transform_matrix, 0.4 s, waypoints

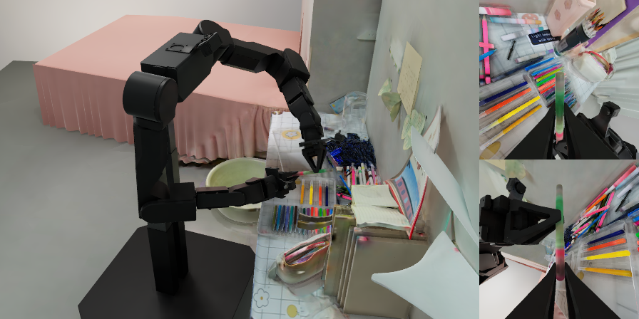R 466 85 118, 60 80 -2, 35 -29 -89, 12. L 536 90 152, 33 -61 -72, -25 -79 56, 12. Base. Camera 719 -1202 1067, -27 78 -56, 94 33 0
right matrix: 0.720 0.351 0.599 0.466 -0.527 -0.286 0.800 0.085 0.452 -0.892 -0.021 0.118; gripper: 0.012
left matrix: 0.912 -0.246 0.327 0.536 0.006 -0.792 -0.611 0.090 0.410 0.559 -0.721 0.152; gripper: 0.012
base: 0.000 0.000 0.000

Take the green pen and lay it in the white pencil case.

right matrix: 0.712 0.360 0.603 0.468 -0.529 -0.289 0.797 0.085 0.462 -0.887 -0.016 0.119; gripper: 0.000
left matrix: 0.913 -0.249 0.321 0.535 -0.004 -0.795 -0.606 0.090 0.407 0.552 -0.728 0.152; gripper: 0.028
base: 0.000 0.000 0.001
